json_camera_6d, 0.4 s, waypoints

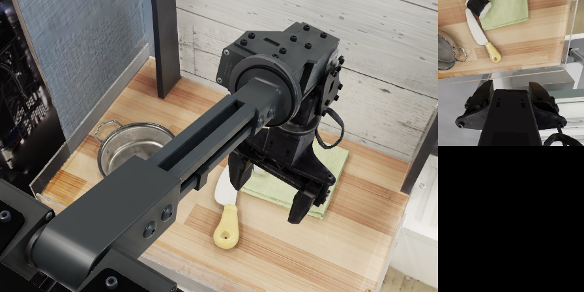R 47 42 549, -13 69 72, 82 48 -31, 56. Camera 606, 0 -58 -81
{"arm": {"position": [0.047, 0.042, 0.549], "rotation": [0.557, -0.546, 0.626, 0.820, 0.482, -0.309], "gripper": 0.056}}

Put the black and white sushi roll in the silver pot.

{"arm": {"position": [0.049, 0.017, 0.590], "rotation": [0.348, -0.679, 0.647, 0.935, 0.302, -0.186], "gripper": 0.056}}
